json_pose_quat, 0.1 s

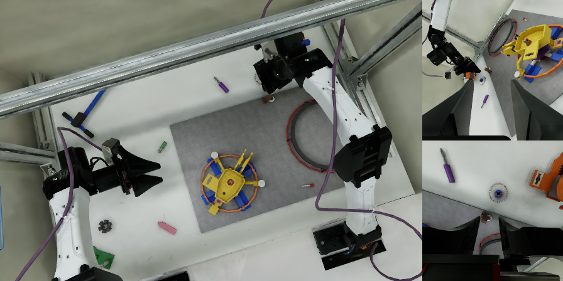R 524 -215 78, 37 18 -91, 34 -94 -5, 46. L 331 191 210, 11 -94 -32, -57 21 -80, 50. Camera 233 70 956, 18 -5 -98, -28 -96 0
{"right": {"position": [0.524, -0.215, 0.078], "rotation": [0.060, -0.964, -0.162, -0.201], "gripper": 0.046}, "left": {"position": [0.331, 0.191, 0.210], "rotation": [0.132, 0.274, -0.766, 0.566], "gripper": 0.050}}

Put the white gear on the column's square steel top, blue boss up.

{"right": {"position": [0.548, -0.220, 0.067], "rotation": [0.059, -0.949, -0.201, -0.237]}, "left": {"rotation": [0.132, 0.275, -0.766, 0.566]}}
